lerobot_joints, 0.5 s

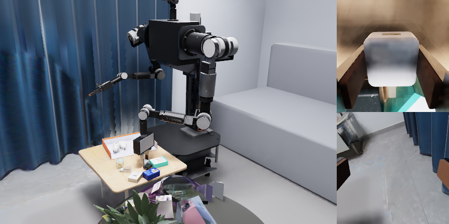R joints 68 -79 -76 -114 32 27 1, 476 -471 249, 93 0 -36, -12 -95 -30, 74. L joints -91 -93 134 -94 1 97 22, 445 257 16, 0 0 -100, -92 -40 1, 34. Torso joints 406. Base. Camera 1202 1639 898, -52 -78 -34, -83 56 0
{"right_j1.pos": 67.8, "right_j2.pos": -79.0, "right_j3.pos": -75.8, "right_j4.pos": -114.3, "right_j5.pos": 31.6, "right_j6.pos": 27.0, "right_j7.pos": 1.4, "right_grip.pos": 100, "left_j1.pos": -90.8, "left_j2.pos": -93.1, "left_j3.pos": 134.2, "left_j4.pos": -93.7, "left_j5.pos": 1.4, "left_j6.pos": 96.6, "left_j7.pos": 22.1, "left_grip.pos": 46, "t1.pos": 405.9, "forward.pos": 0.0, "left.pos": 0.0, "turn_left.pos": 0.0}

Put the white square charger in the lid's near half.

{"right_j1.pos": 67.8, "right_j2.pos": -79.0, "right_j3.pos": -75.8, "right_j4.pos": -114.3, "right_j5.pos": 31.6, "right_j6.pos": 27.0, "right_j7.pos": 1.4, "right_grip.pos": 100, "left_j1.pos": -90.3, "left_j2.pos": -97.3, "left_j3.pos": 135.3, "left_j4.pos": -98.3, "left_j5.pos": 5.0, "left_j6.pos": 104.1, "left_j7.pos": 15.4, "left_grip.pos": 41, "t1.pos": 405.9, "forward.pos": 0.0, "left.pos": 0.0, "turn_left.pos": 0.0}
